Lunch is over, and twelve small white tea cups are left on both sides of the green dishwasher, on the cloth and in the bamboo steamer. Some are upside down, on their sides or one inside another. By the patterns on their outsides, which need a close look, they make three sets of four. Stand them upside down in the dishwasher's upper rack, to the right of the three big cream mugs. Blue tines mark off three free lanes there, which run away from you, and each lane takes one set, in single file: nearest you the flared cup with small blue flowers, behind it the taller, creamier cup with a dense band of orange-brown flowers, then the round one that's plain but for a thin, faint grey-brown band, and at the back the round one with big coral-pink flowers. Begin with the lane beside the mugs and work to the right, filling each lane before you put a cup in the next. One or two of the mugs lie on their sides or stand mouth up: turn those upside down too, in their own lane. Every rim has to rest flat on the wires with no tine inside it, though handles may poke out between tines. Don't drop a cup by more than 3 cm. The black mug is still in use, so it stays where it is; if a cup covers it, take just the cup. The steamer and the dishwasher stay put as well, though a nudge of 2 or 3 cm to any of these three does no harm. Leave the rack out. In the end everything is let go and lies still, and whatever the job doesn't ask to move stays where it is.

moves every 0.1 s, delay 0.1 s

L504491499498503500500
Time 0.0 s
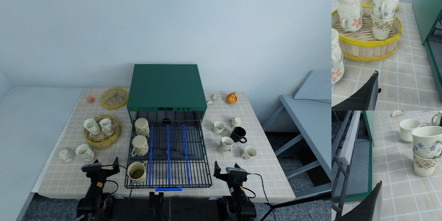C552 R582696319503541591599509492100 L430694321497539592598485509100

L508482498497505501500
L518462495494512504500
L526447493492518507500
L539442488490528510500
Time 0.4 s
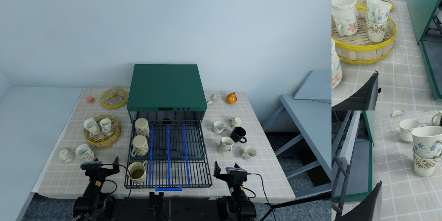C552 R582696319503541591599509492100 L434684320504543590599490500100

L548444483488535512500
L554455476487542513500
L557463471487547514500
L556478467488549513500
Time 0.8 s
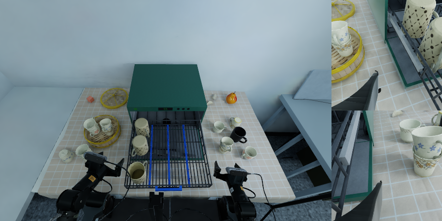C552 R582696319503541591599509492100 L449668313532557576592502460100

L553489465489550513500
L546504468488546511500
L539513472488541510500
L527516481489529507500
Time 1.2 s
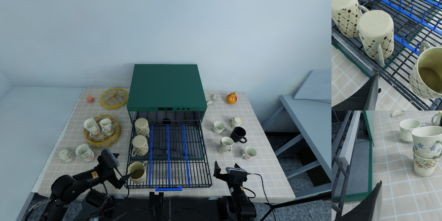C552 R582696319503541591599509492100 L462667303553569549564505423100

L519515487490520505500
L512508492494511502500
L507503496496505500500
L504501498498503500500
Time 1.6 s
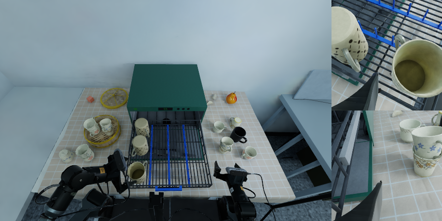C552 R582696319503541591599509492100 L467671299557576531546502411100

L503500499
L502500498
L502500499
L502500499
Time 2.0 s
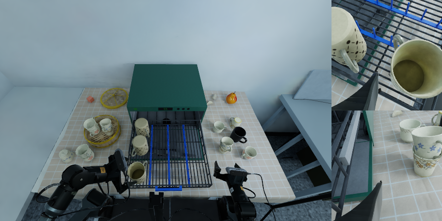C552 R582696319503541591599509492100 L468671299557577530544502410100

L502499499
hold
hold
hold
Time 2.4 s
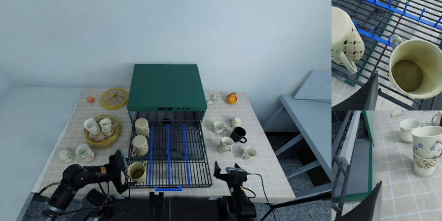C552 R582696319503541591599509492100 L468672299557577528544501410100

hold
hold
hold
hold
hold
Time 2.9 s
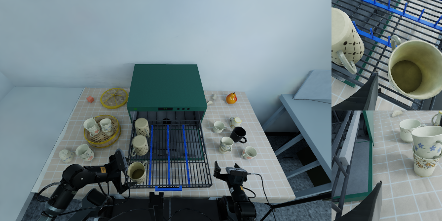C552 R582696319503541591599509492100 L468671299557577528544501410100

L499501502499502503500
L499502504499504507500
L504509507498508510500
L508515510497510513500
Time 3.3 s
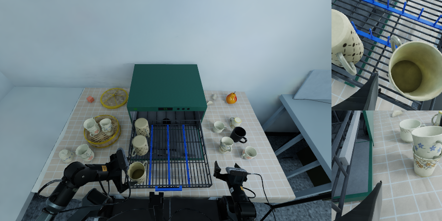C552 R582696319503541591599509492100 L469672299555580524539501408100

L511522510498507511500
L512526508499505508500
L509521504499502504500
L506517500498501502500
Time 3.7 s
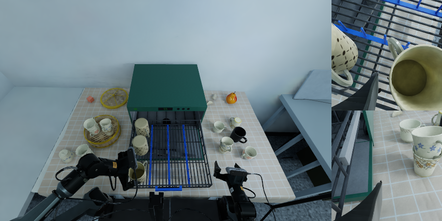C552 R582696319503541591599509492100 L472678301548586517532501405100

L502510499
L500506500
L500504501
L500504501
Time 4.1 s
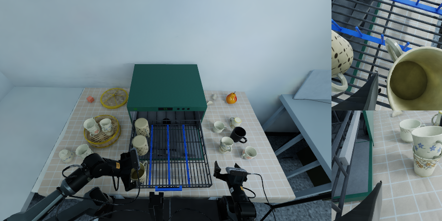C552 R582696319503541591599509492100 L474680300548587515531500405100

L499504501
L499504501
L499503501
L499502501
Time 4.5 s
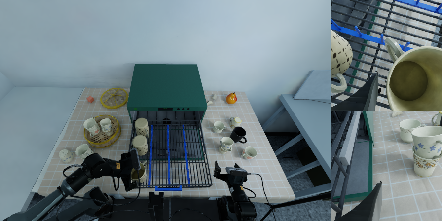C552 R582696319503541591599509492100 L474681300548587515531499405100

hold
hold
hold
hold
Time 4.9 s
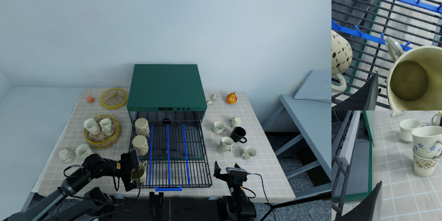C552 R582696319503541591599509492100 L474681301547587515531499405100

L500500500500500500466
L500499500500500500466
L500499500500500500479
L500500499500500500490
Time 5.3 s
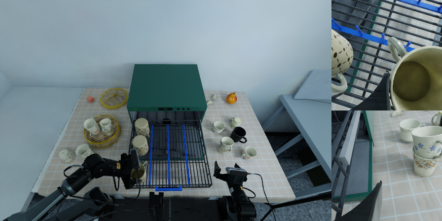C552 R582696319503541591599509492100 L474681301547587516531500405076

L500500499500500500490
L500500499500500500490
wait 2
R500491500499500500500 L499493499
R500481500497500500500 L498487499500501501490
R498465500496502506500 L504472499497497496490
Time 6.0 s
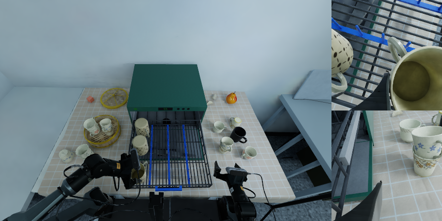C552 R583695319504542591599509492100 L473681300546587515531500405076

R495453500496503511500 L513457500495492490490
R481455496495502524500 L528446506491482479490
R469461492494501534500 L540441510487474471490
R455465489491497543500 L544443512481470466490
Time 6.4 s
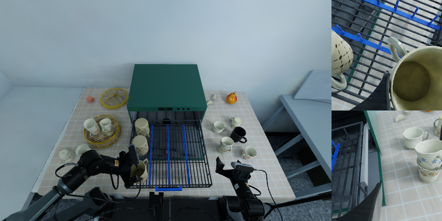C552 R578680318496545589595528490100 L478669300555582514543486411076

R447465488489495547500 L545444514478467463490
R442460488486492548500 L543446515475468462490
R438456488484489548500 L539447517473468462490
R438450489482487547500 L535452518470469464490
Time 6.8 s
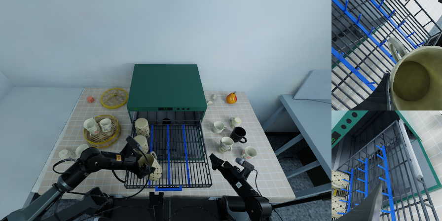C552 R560668315465545582569572489100 L491657303575564517559447439076

R438446489480486545500 L531456520468470465490
R441442493477485544500 L526458522467471465490
R461459496484489530500 L517467517478480474490
R480477499491494516500 L509476511488488484490
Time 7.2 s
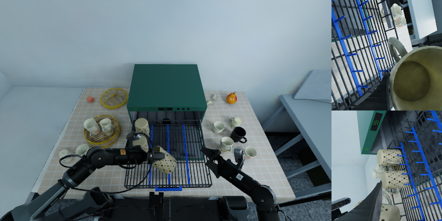C552 R542652313434536566530593479100 L499648309586547522551416482076

R493492499497497505500 L504483506496495492490
R497497499 L502487504499497494490
R498497500 L502486504501498495490
R499497501 L502486504501498495490
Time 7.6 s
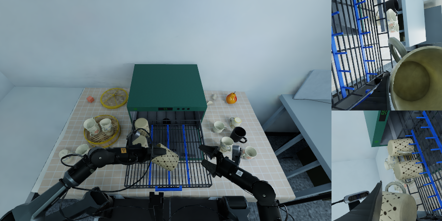C552 R541651312431535564526594477100 L500647309586545523549414487076

R499497501 L502487504501498496490
L501489503502498497490
L501492502501499498490
L500496501
